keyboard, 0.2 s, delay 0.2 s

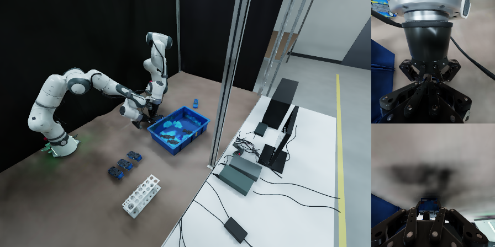R -296 998 1145, 53 72 46, -66 0 75, 50. L -309 965 1131, -28 93 -24, -65 -1 76, 0. Camera 1020, 0 67 75, 100 0 0

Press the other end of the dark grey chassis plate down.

R> x40
